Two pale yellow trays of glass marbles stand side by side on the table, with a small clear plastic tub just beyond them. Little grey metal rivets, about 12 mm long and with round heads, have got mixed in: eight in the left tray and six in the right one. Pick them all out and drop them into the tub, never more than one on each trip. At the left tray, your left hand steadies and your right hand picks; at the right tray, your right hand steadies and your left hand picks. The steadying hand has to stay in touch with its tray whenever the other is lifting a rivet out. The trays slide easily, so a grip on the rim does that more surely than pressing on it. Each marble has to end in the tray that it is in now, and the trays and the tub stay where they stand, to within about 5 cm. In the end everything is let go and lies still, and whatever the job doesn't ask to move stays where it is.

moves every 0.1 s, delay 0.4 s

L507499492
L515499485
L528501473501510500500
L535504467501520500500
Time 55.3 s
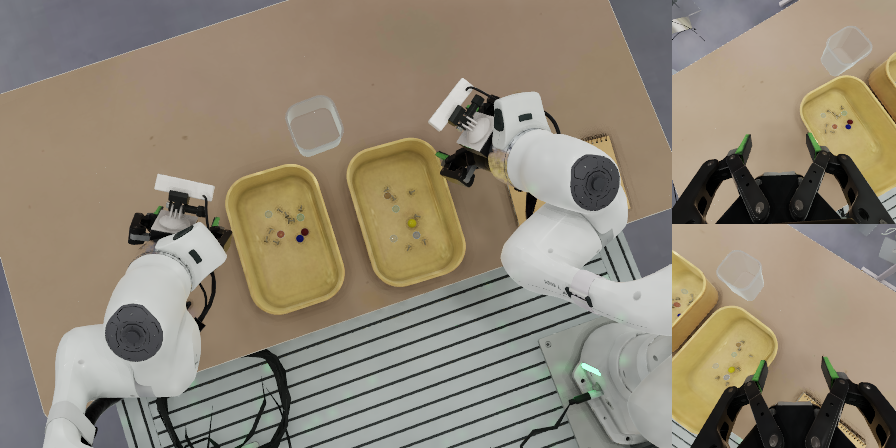C582 R554785330466585541555483582081e641677229 L446783295500585553598512481081e447676161

L539507465502530498500
L538507467502535498500
L536508469502537497500
L535508469501537497500
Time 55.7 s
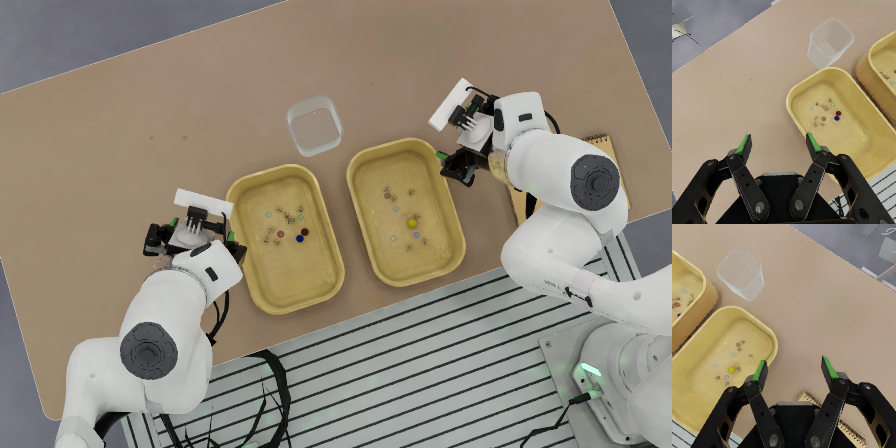C582 R554785330466585541555483582081e641677229 L454784288504585553595513472081e445677155

L536507469501535497500
L536508469501533497500
L532509473501526497500
L527509478500519498500
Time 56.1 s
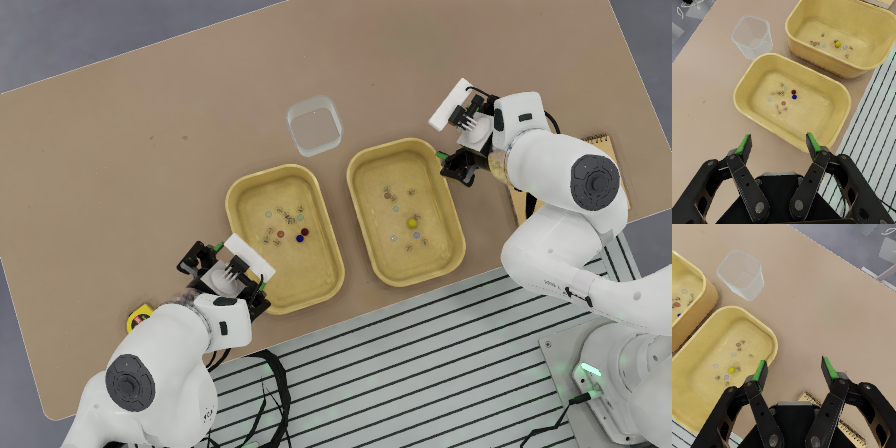C582 R554785330466585541555483582081e641677229 L470787275531583546570513429081e425680149

L519507485500509499500
L513506489
L506504495
L503501498
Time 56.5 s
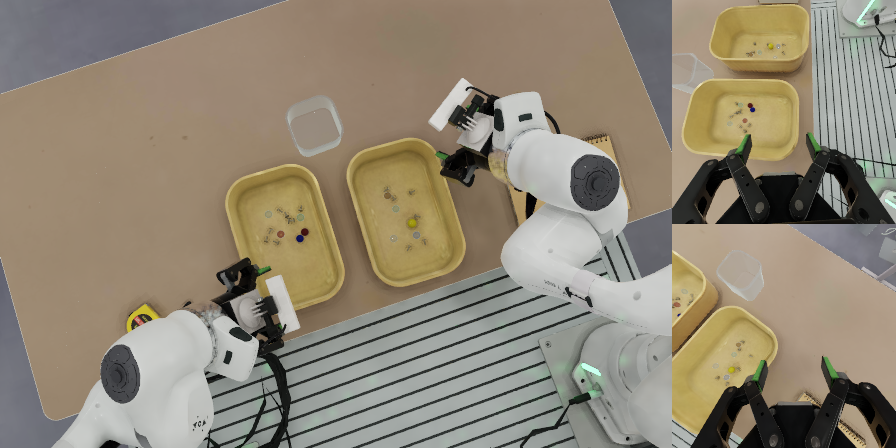C582 R554785330466585541555483582081e641677229 L485791262551582527531512406081e409686151

hold
hold
hold
hold
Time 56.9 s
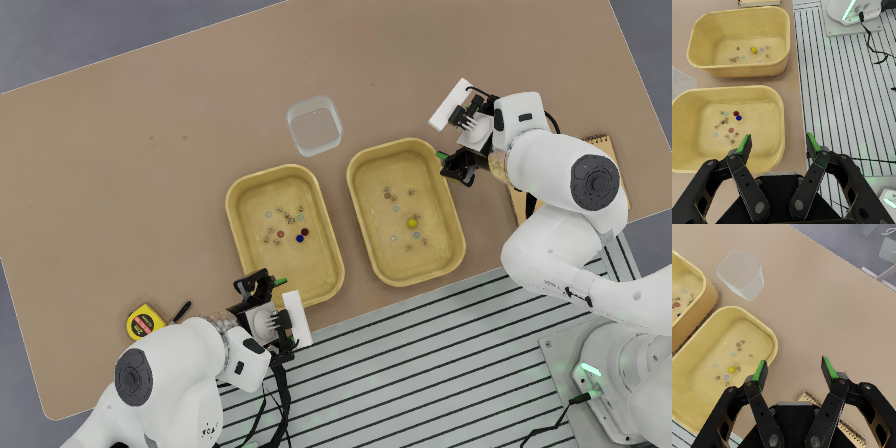C582 R554785330466585541555483582081e641677229 L489793259552581526529512405081e407687152

R491499494499501499460 L503508499500501500460
R482499488498502498460 L506516498500500500460
R466500480496505496460 L505520499501500500460
R459502477494508495460 L502516500501500500460
R450505473491510494460 L499508501500500500460
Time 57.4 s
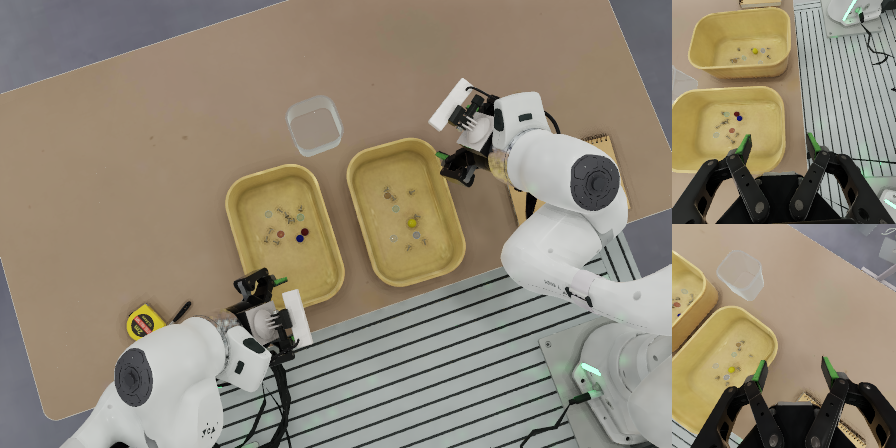C582 R554785329466585541555483582079e640677229 L489793259552581526529512405080e407687153

R447505472489512493467 L499502501500500500460
R446506472488513492476 L500500501501500500460
R445507472487513492486 L500500501501500500467
R446508472487513493495 L500501500500500500476
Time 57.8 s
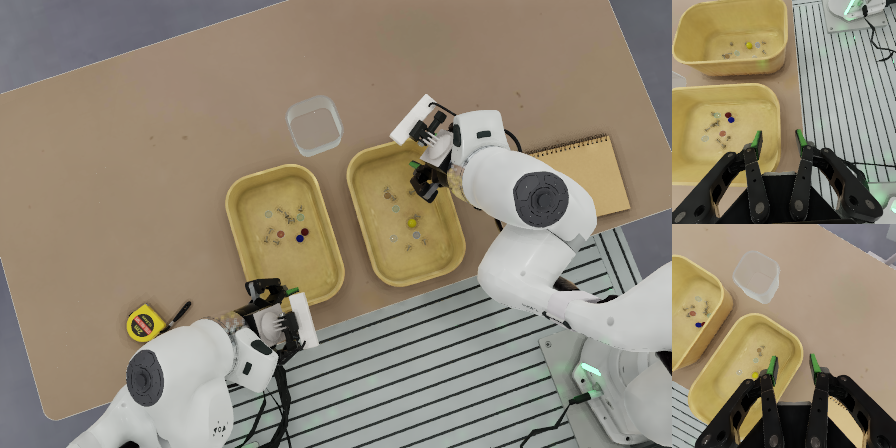C582 R540786320473589537561486578044e634677229 L490799258552581526529512405047e408686160

R445509471487513493500 L500501500500500500485
R446509471487512494500 L500501500500500500495
R446510471487512495500 L499501500500500500495
R450512474490510497500 L499501500500500500495
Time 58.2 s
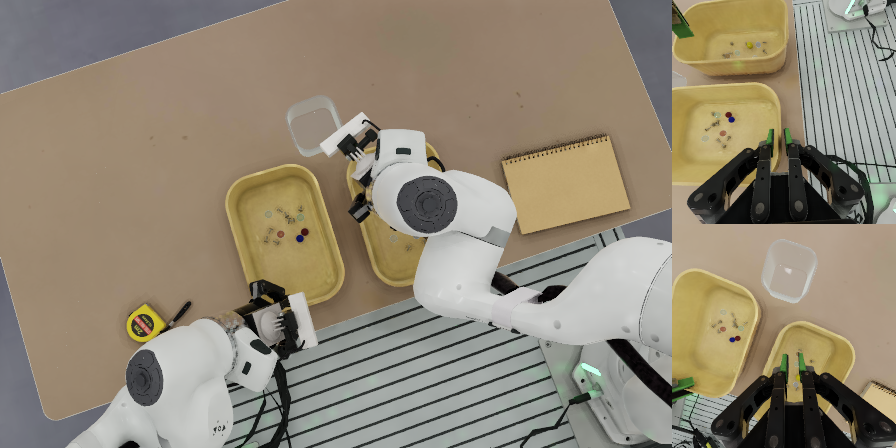C582 R518789307488597523573493568015e622680241 L490800258552581526529512405010e408686160

R452512474492507497500
R462513480496504498500
R468513485
R480513492
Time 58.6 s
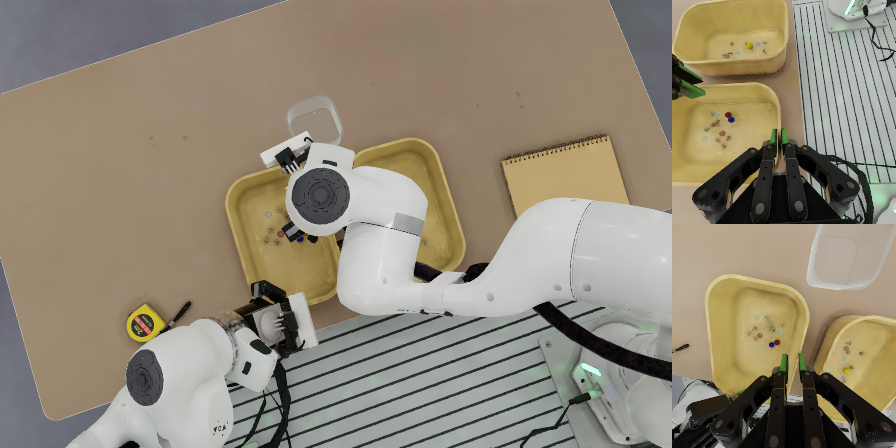C582 R497794295498600505584499555016e607689257 L490800258552581526529512405005e408686160

R487513494
R496507499
R498502501
R499498501
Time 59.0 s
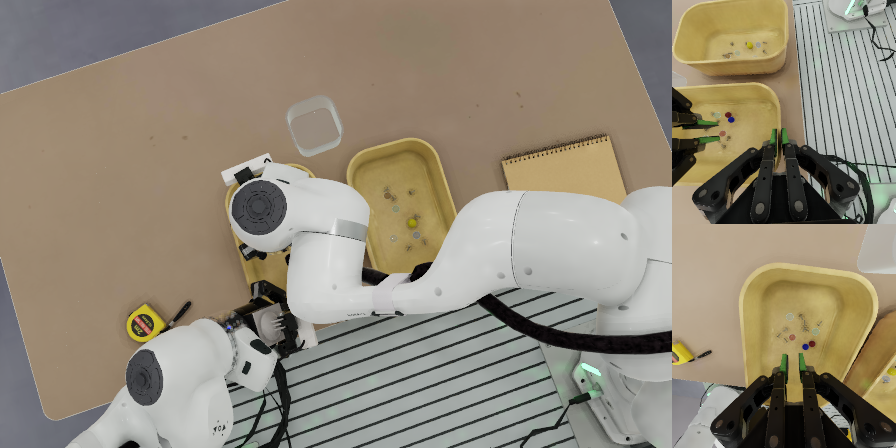C582 R482800286500600500586500551016e595698263 L490800258552581526529512405005e408686160

hold
hold
hold
R500510500
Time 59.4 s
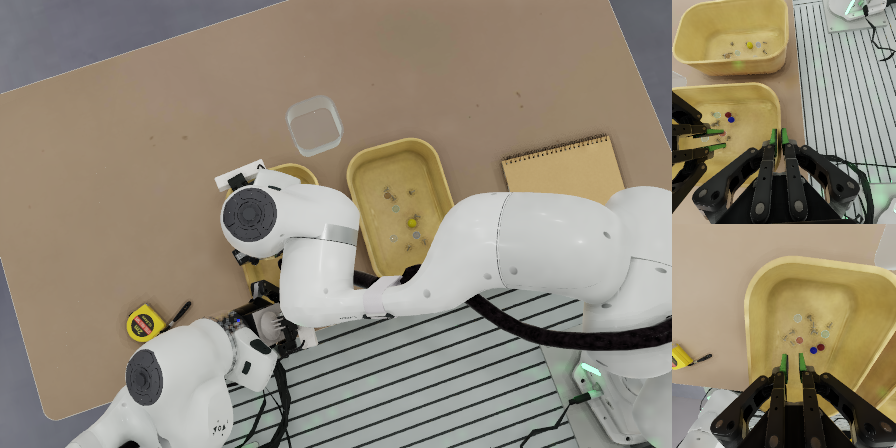C582 R480803285501600500586500550016e592701264 L490800258552581527529512405005e408686161

R500520501
R499526501
R498523501
R499512500
R499506499
R499503500
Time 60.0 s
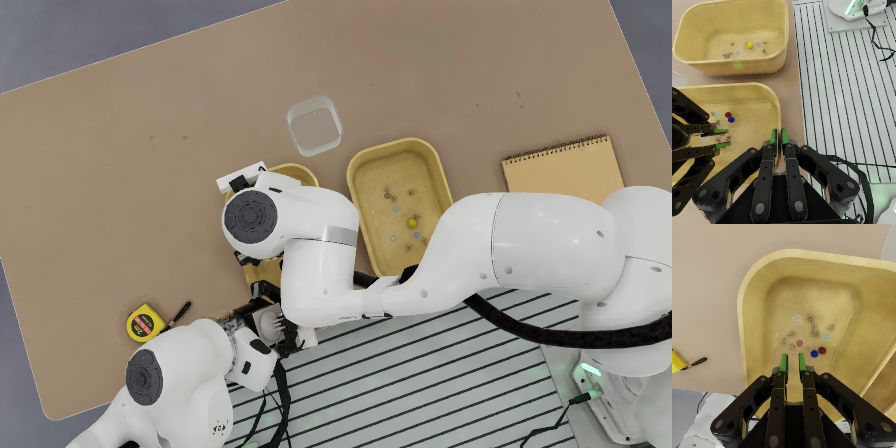C582 R480807285501600500586499550016e591702264 L490800258552581527529512405005e408686161

R499504501
R499504500
R499503500
R499503500
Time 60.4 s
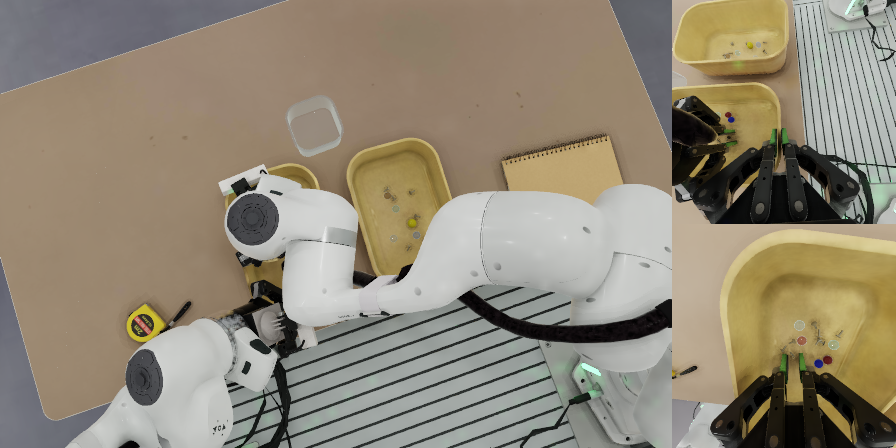C582 R480812285501600500586499550016e590704265 L490800258552581527529512405005e408686161

R499503500
R499503500
R499503500
R500503500
R500503500
R500503500
R500503500
R500503500
R500503500
R500503500
R500501500500500500484
R500500500500500500484
R501500500500501500487
R501499500500501500492
R502489502500500500492
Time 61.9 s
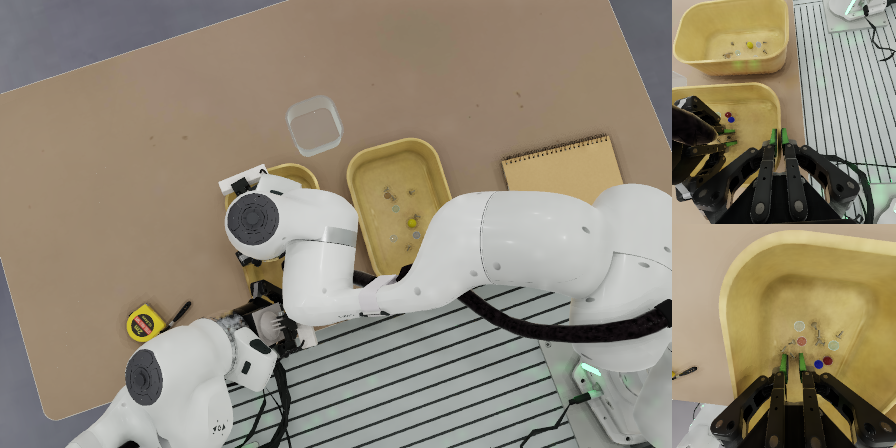C582 R480812286500600500586500550014e590704265 L490800258552581527529512405005e408686161

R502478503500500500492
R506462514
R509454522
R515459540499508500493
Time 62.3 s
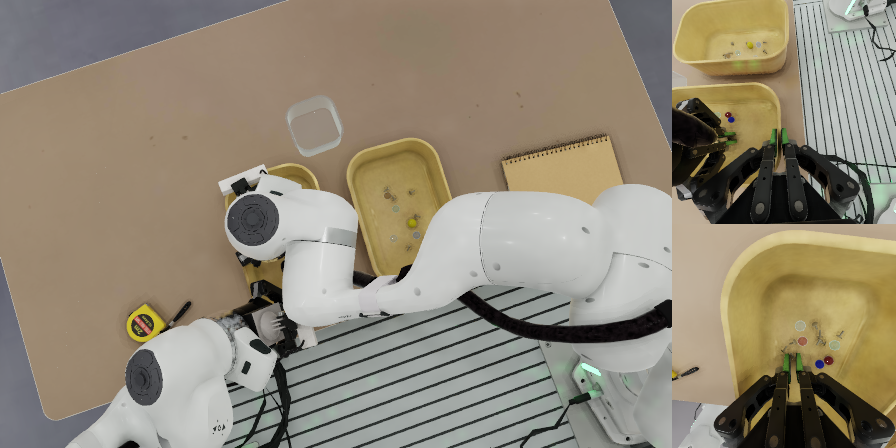C582 R479812286500600500587500550008e591703265 L490800258552581527529512405005e408686161

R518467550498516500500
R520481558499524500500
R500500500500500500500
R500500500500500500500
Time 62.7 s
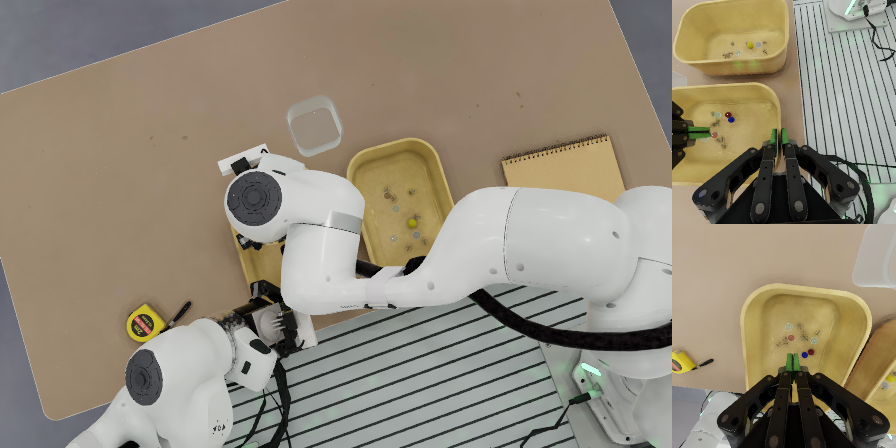C582 R482798293500600501588500547000e594700264 L490800258552581527529512405005e408686161

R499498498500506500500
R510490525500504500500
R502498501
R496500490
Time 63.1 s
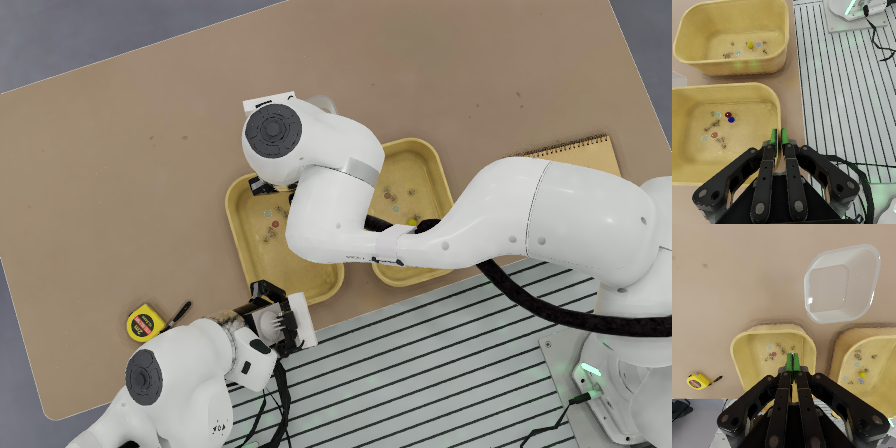C582 R485793302500600500594500533000e597699266 L490800258552581527529512405005e408686161

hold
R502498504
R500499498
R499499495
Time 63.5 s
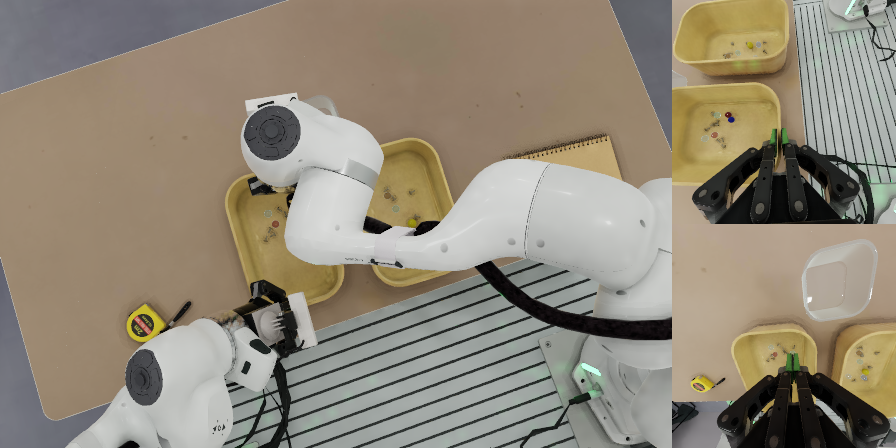C582 R487791308500600500596500529000e597699266 L490800258552581527529512405005e408686161

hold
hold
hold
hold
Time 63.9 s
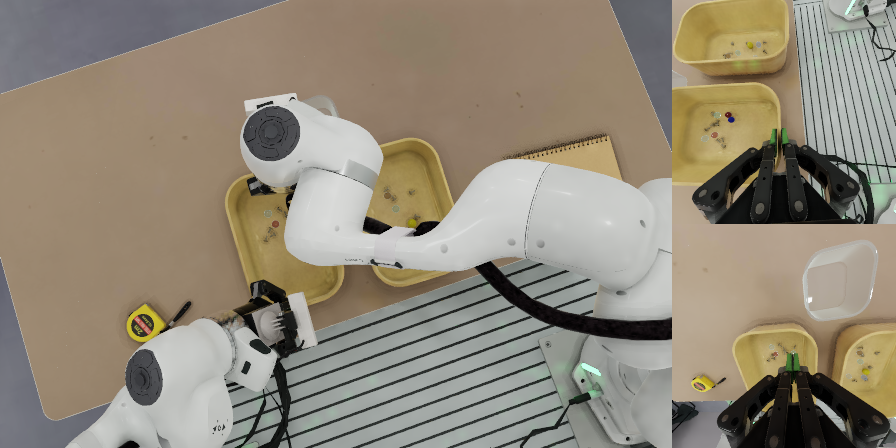C582 R487791309500600500596500530000e597699266 L490800258552581527529512405005e408686161

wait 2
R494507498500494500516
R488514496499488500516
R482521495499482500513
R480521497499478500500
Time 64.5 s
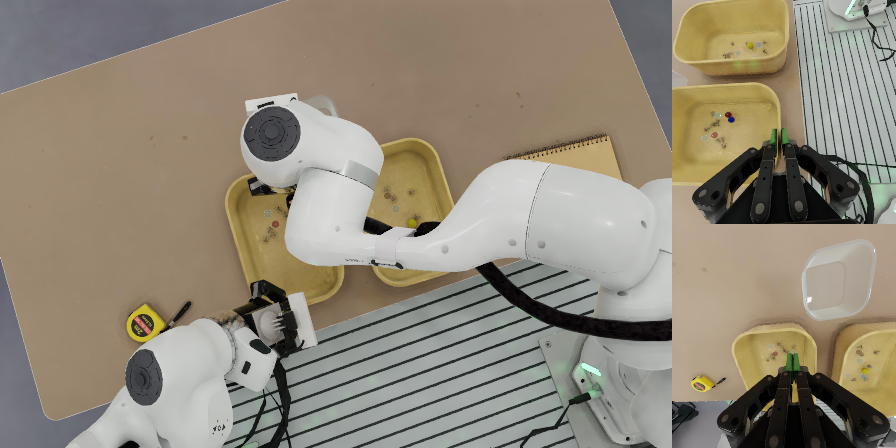C582 R487791309500600500596500529000e596699266 L490800258552581527529512405005e408686161

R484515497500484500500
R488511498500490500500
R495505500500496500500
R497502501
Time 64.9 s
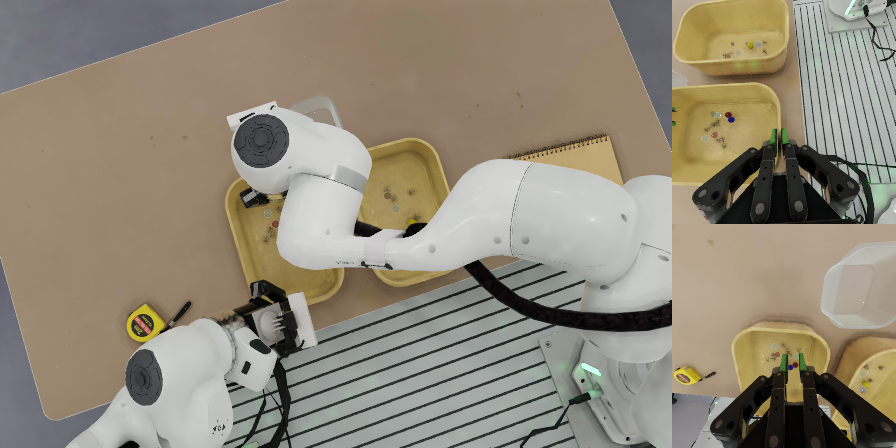C582 R483797306500600499587500549016e593702268 L490800258552581527529512405005e408686161

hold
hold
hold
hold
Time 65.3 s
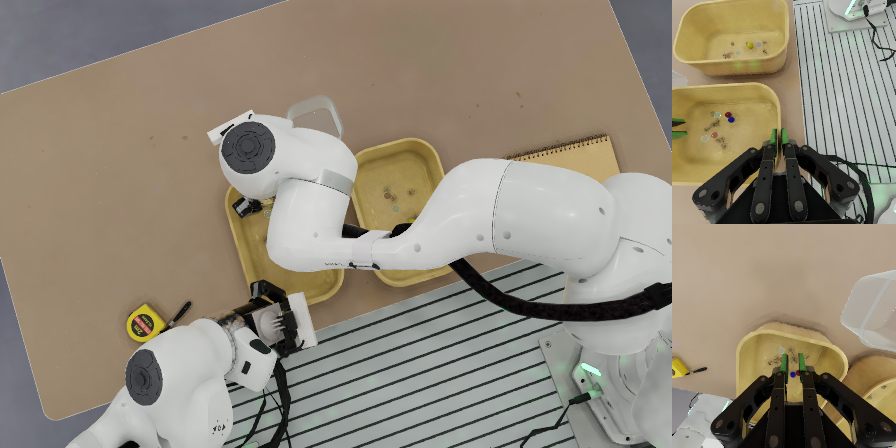C582 R479801305500600499581501559015e590706269 L490800258552581527529512405005e408686161

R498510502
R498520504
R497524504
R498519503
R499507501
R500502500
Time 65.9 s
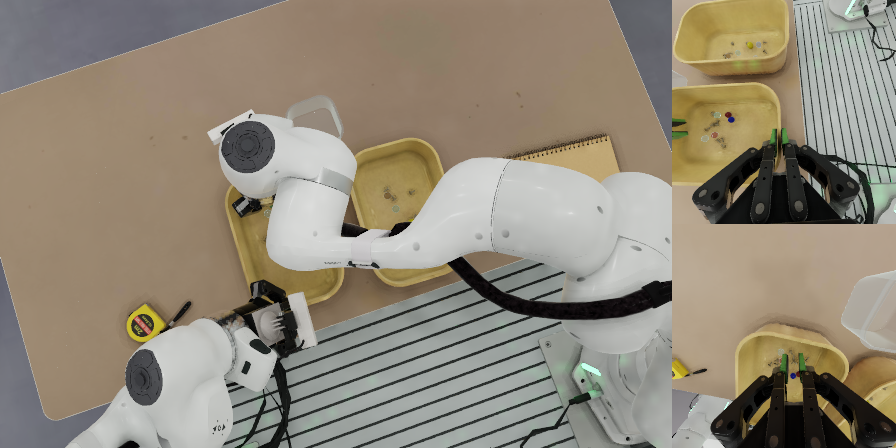C582 R479805306500600498581501559015e589708270 L490800259552581527529512405005e408686161

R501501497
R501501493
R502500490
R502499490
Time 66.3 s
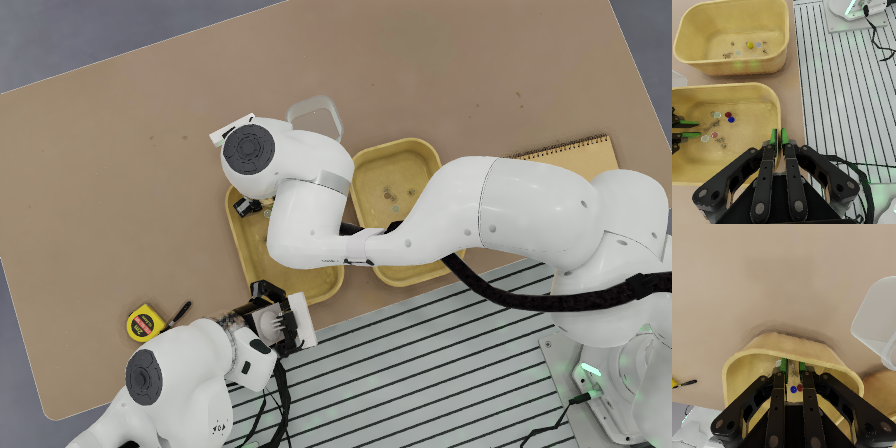C582 R478810306500600498581501559015e588710271 L490800259552581527529512405005e408686161

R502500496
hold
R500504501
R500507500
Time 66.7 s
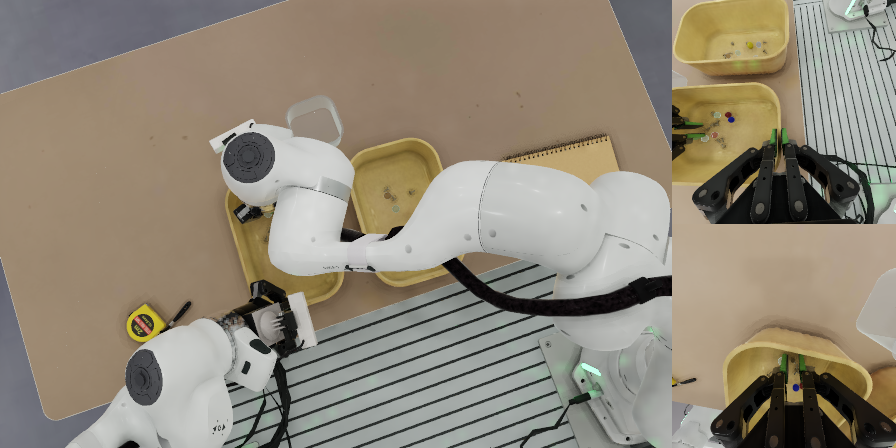C582 R478810304500600499581500559015e588709270 L490800259552581527529512405005e408686161

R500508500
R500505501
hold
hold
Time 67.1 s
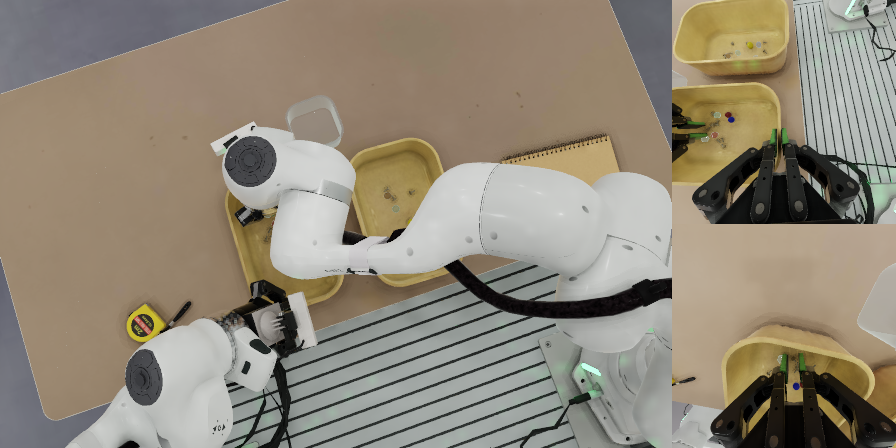C582 R479810303500600499581501559015e588708270 L490800259552581527529512405005e408686161

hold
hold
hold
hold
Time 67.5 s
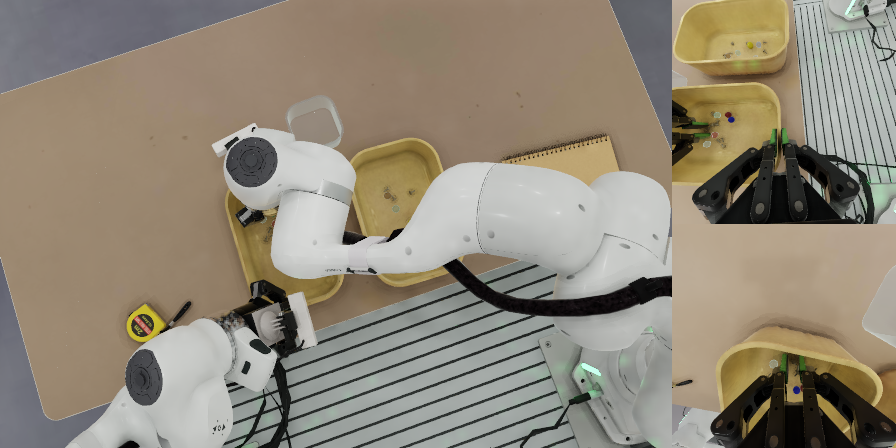C582 R479812303500600499581501559015e588709270 L490800259552581527529512405005e408686161

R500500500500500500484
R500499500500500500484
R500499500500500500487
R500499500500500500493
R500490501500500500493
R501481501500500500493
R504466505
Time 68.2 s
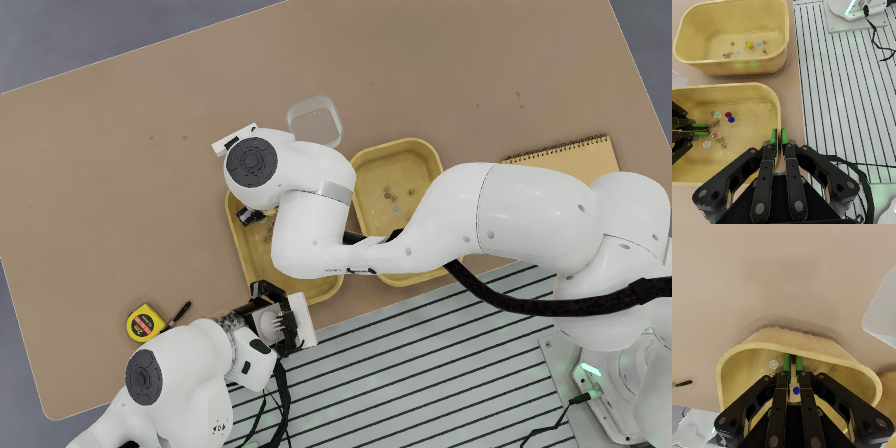C582 R479812303500600499581501559007e588709270 L490800259552581527529512405005e407686161

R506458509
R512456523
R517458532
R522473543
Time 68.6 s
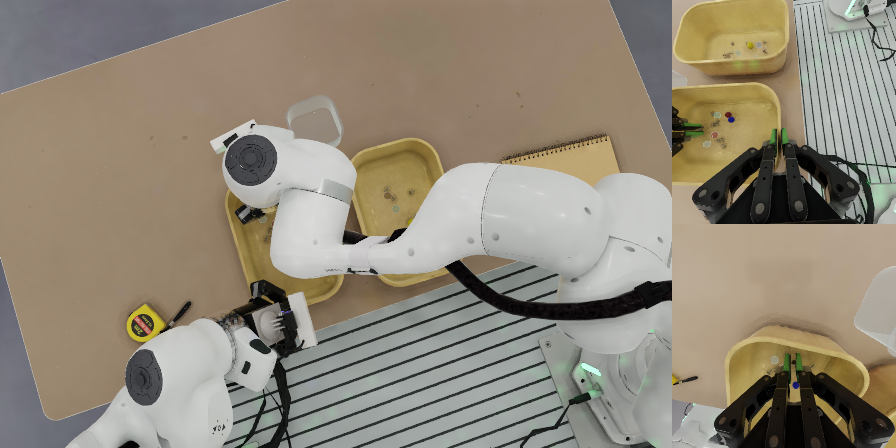C582 R479807304500600499581500559007e589707269 L490800259552581527529512405005e407686161

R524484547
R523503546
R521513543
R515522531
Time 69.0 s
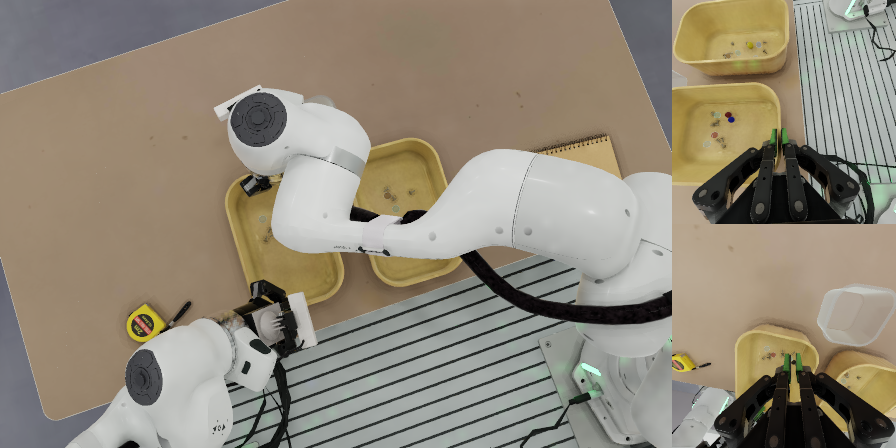C582 R484790315500600500581500559007e594703269 L490800259552581527529512405005e407686161

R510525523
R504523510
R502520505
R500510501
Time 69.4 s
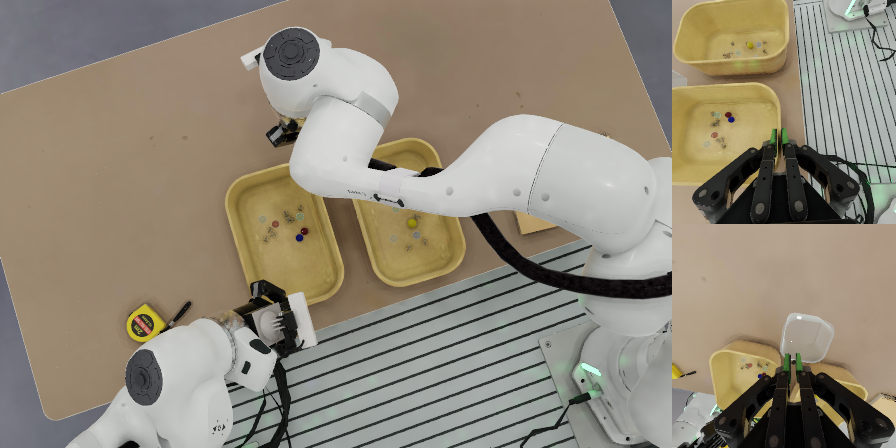C582 R494791333500600499581500559007e597704274 L490800259552581527529512405005e407686161

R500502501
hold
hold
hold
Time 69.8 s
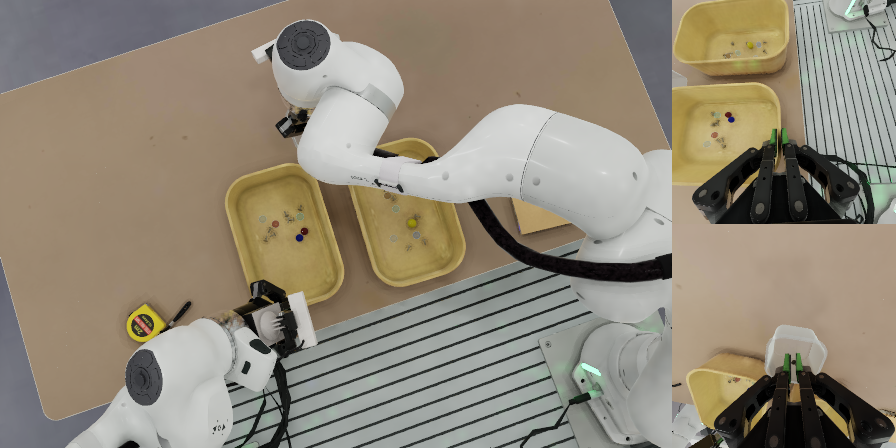C582 R496800338500600499581501559007e597707277 L490800259552581527529512405005e407686161

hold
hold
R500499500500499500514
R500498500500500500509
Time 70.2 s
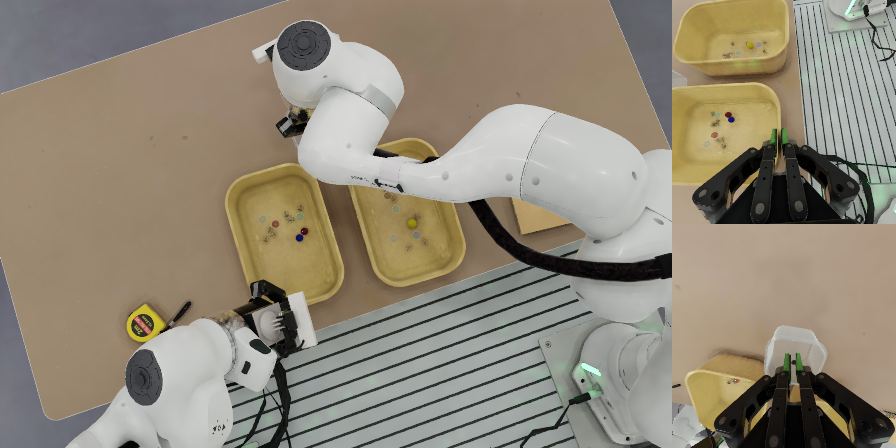C582 R496800338500600499581501559007e597707277 L490800259552581527529512405005e407686161

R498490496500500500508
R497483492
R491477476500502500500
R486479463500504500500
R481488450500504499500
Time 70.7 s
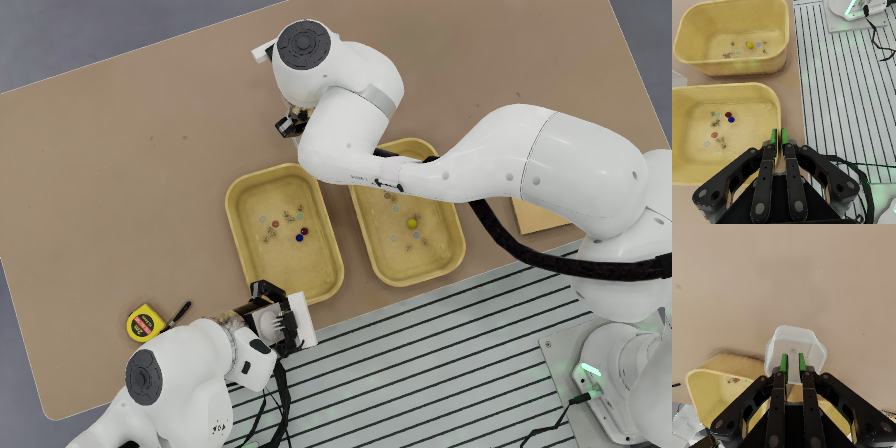C582 R496799338500600499580501559017e597707277 L490800259552581527529512405005e407686161

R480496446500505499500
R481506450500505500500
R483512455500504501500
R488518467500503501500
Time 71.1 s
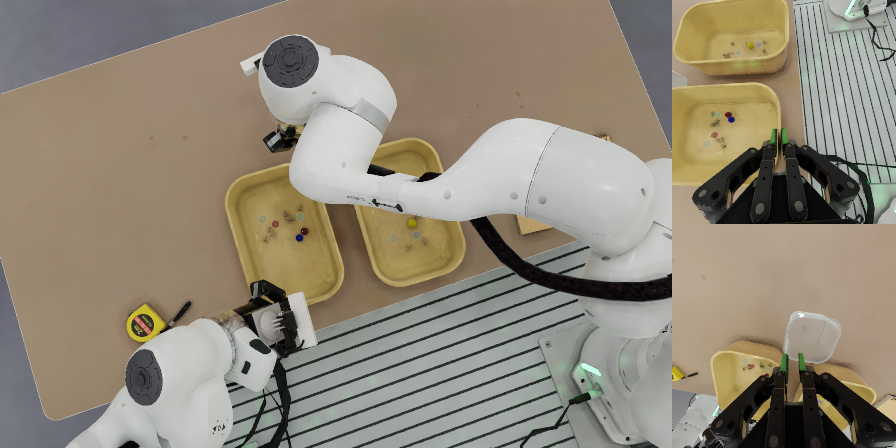C582 R491791327500600499582501557015e596703273 L490800259552581527529512405005e407686161

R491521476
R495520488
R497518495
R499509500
